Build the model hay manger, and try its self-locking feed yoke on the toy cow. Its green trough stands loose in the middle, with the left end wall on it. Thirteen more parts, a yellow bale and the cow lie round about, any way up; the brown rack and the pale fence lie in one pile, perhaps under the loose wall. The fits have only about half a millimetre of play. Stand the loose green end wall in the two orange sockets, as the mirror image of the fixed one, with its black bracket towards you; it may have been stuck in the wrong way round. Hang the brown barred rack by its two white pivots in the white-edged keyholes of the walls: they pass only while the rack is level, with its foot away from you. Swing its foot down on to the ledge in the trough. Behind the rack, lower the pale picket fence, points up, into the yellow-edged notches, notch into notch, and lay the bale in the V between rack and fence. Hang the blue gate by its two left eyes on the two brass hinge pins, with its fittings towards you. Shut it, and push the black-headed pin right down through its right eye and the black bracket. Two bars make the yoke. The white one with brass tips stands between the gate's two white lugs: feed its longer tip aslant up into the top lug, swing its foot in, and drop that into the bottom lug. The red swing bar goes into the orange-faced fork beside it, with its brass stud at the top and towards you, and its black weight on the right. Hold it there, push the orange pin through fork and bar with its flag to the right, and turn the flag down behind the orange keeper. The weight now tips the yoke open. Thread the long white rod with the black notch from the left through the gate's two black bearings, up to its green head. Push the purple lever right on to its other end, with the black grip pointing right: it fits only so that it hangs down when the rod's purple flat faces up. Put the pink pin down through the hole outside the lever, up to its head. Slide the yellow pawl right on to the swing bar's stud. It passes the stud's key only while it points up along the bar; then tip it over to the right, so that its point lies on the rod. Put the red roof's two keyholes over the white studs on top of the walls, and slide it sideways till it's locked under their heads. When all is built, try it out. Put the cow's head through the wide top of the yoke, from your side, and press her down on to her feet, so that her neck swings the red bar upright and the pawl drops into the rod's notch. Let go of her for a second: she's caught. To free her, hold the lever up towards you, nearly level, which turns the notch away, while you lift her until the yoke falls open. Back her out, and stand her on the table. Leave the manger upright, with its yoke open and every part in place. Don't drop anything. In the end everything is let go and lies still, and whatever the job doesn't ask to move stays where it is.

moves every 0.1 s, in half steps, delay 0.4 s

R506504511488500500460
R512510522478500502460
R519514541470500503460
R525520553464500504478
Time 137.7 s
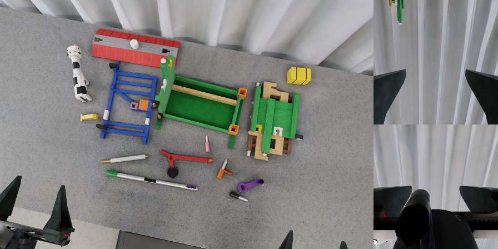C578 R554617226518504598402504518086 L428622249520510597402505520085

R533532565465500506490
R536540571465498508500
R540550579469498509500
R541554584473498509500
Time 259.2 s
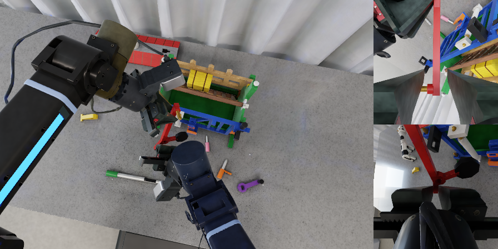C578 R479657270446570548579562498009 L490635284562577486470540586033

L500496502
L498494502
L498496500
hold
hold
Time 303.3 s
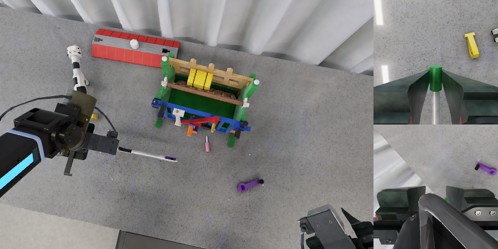C578 R570632234522575562426554461036 L422669279475597508519497598016

L471468578500506500490
L483478566
L485482553
L496488537498504498490
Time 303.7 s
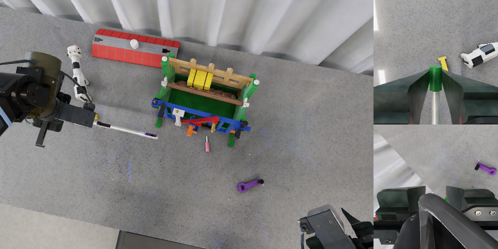C578 R570632234522575562426554461036 L411659295475596511523495597016

L506492525
L524496508
L536500496
L528500495
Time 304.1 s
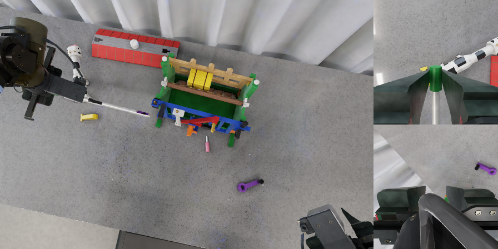C578 R570632234522575562426554461036 L408655307475596511524495597016

L512500498
hold
hold
hold
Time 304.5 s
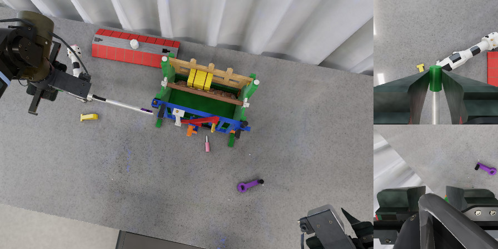C578 R570632234522575562426554461036 L413656307475596511526496596016

L506500499
L513500496
L522500496
L526498498
L524498498
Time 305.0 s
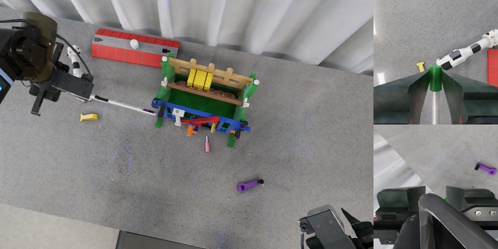C578 R570632234522575562426554461036 L413656307475596510525496597016

L520498497
L518498497
L520498497
L520498497
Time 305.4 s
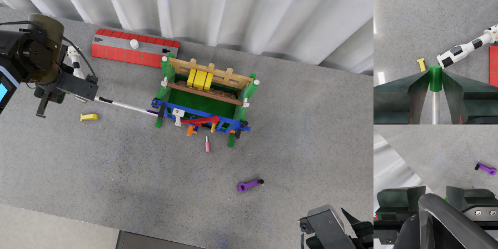C578 R570632234522575562426554461036 L416656306475596511525496597016

L517498495
L510498496
L504498499
hold
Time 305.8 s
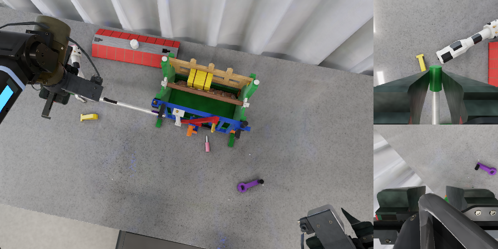C578 R570632234522575562426554461036 L419656306476596511525496597016

hold
hold
hold
hold
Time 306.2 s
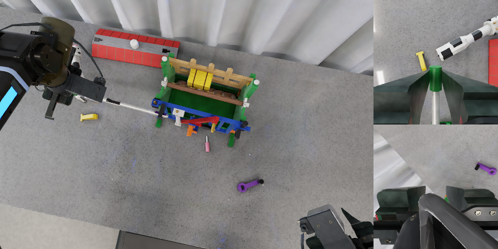C578 R570632234522575562426554461036 L420656305476596511525495597016

L515498495
L529500491
L545500488
L551500487
L554498485
L557498486
L555496489
L553500487
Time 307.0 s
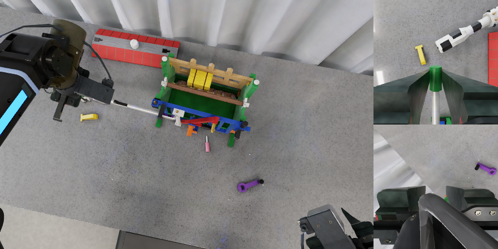C578 R570632234522575562426554461036 L428656304475596511526495596016

L535504492
L527506493
L525506494
L528506495
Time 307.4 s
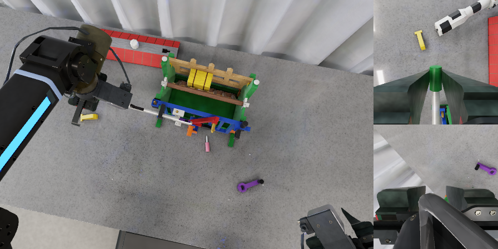C578 R570632234522575562426554461036 L438655301475596512526495596017

L522504496
L516504497
L514504498
L518504499
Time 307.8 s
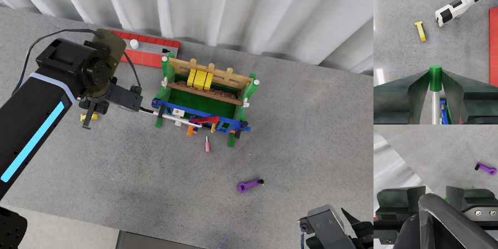C578 R570632234522575562426554461036 L443655300475596512526495596017

L518504499
L520506497
L514506498
L508506501
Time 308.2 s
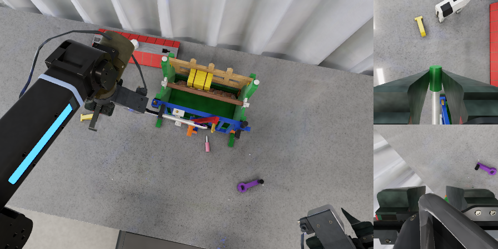C578 R570632234522575562426554461036 L446654299474596512526495597017

L502506502
L502506502
L502506502
L502504502
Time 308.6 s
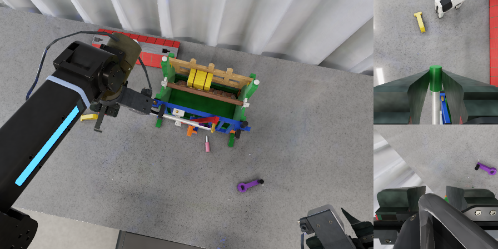C578 R570632234522575562426554461036 L448654298475596512526495596017

hold
hold
hold
hold
hold
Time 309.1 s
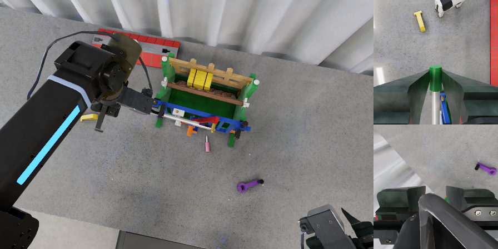C578 R570632234522575562426554461036 L448655299475596511526495597017

hold
L502502500509500494490
L502502502520500488490
L503498504531500489490
L505494507535502490490
L505492507539502491490
L507492507539502491490
L507494507537502492490
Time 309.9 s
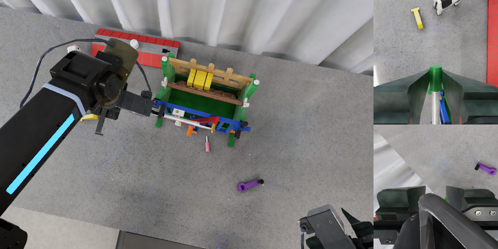C578 R570632234522575562426554461036 L448656298481595523524482595017

L509494505535502492490
L509494505531502493490
L509492505529502493490
L510494500525502494490
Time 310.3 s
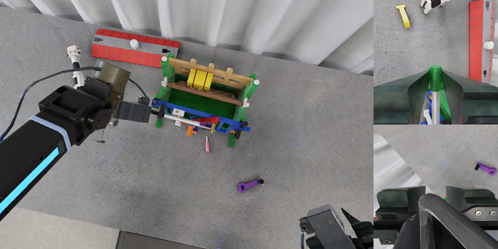C578 R570632234522575562426554461036 L449656298486590542523462590017

L510494500523502494490
L512496500521502494490
L510498500520502497490
L512498498516502497490
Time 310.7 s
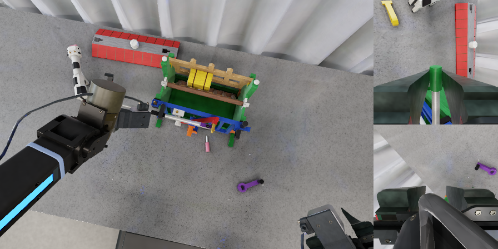C578 R570632234522575562426554461036 L449656298489581557520446581017

L512498498514500498490
L513498496512500498490
L515498495510500500490
L519498493510500500490
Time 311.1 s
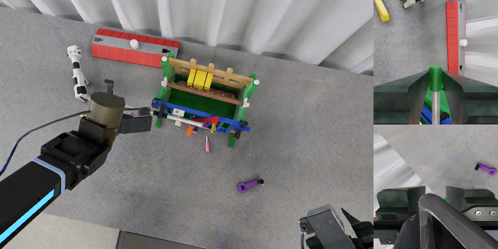C578 R570632234522575562426554461036 L451656298492575566519436575016

L525498492508500499490
L525498492
L521500492
L519500493
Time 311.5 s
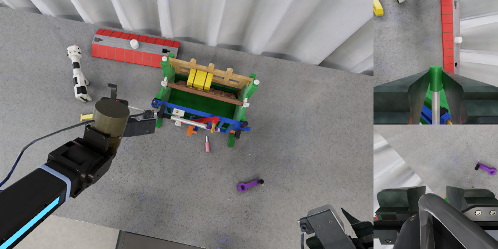C578 R570632234522575562426554461036 L454655298493571571519431570017

L515498493502500500490
L513498494
L515498495
L519498493
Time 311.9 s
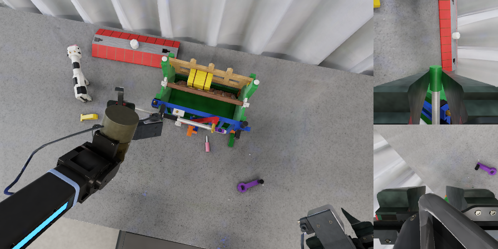C578 R570632234522575562426554461036 L458655297494569572518430569016

L513498496
L508498497
L506500497
L504498497
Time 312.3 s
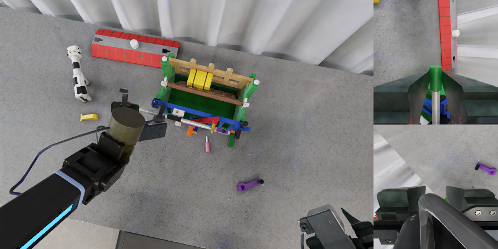C578 R570632234522575562426554461036 L460655296493569572518430569016

L504498497
L504500497
L504500499
L504500499
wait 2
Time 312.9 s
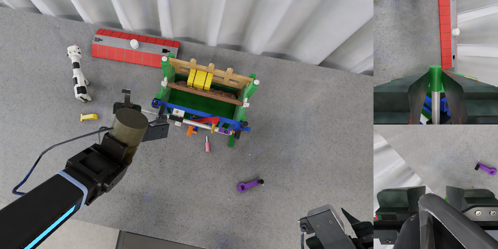C578 R570632234522575562426554461036 L461655296493569572518430569016

hold
L510500496
L517500495500498502490
L523500492
L521500492
L517502495
